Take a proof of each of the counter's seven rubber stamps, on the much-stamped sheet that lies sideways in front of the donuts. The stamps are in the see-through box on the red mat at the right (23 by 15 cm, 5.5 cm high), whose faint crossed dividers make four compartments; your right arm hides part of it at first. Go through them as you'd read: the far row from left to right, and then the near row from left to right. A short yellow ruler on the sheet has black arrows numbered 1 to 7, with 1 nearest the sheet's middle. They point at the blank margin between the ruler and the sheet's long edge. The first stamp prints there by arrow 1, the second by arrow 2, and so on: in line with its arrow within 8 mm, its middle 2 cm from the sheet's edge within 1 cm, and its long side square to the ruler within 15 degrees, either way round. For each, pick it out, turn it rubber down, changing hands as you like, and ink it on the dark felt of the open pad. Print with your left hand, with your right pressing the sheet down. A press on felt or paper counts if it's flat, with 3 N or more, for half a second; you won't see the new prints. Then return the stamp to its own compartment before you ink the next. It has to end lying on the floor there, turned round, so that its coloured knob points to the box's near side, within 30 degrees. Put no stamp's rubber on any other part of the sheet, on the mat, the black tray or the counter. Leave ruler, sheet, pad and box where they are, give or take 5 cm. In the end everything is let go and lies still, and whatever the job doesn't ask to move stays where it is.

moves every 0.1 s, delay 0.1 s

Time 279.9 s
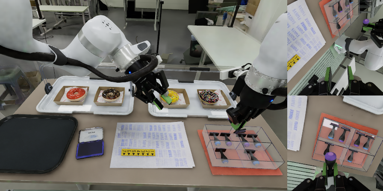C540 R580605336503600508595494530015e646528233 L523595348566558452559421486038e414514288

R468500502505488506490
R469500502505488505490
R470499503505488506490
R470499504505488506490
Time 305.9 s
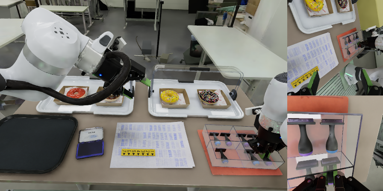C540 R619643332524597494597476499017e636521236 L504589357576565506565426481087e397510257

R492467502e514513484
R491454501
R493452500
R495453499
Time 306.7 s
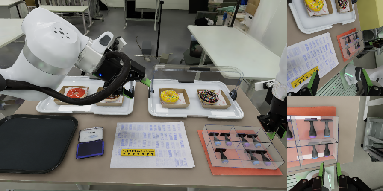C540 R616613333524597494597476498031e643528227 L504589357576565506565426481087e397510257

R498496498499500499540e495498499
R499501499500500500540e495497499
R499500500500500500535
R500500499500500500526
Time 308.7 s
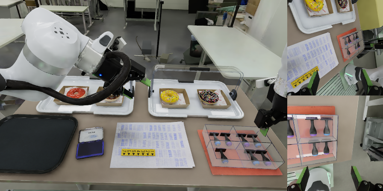C540 R616611333524597494597476499087e642528226 L504589357576565506565426481087e397510257

done
